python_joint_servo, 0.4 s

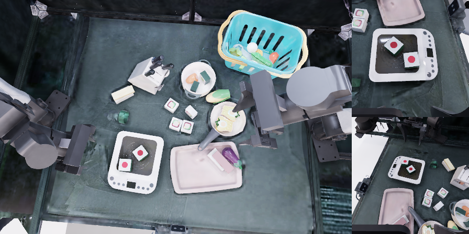R joints -1 75 81 -48 0 1, -60 -128 273, -13 73 -67, 99 16 -2, 74. L joints -13 54 38 -39 -17 -27, -120 271 104, -13 -59 -79, -99 16 4, 74. Camera -188 14 791, 27 1 -96, 5 -100 0
right.servo_j([-0.015, 1.302, 1.414, -0.843, -0.007, 0.017])
right.gripper.move(0.074)
left.servo_j([-0.230, 0.950, 0.657, -0.681, -0.290, -0.466])
left.gripper.move(0.074)

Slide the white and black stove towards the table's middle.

left.servo_j([-0.237, 0.935, 0.691, -0.822, -0.317, -0.494])
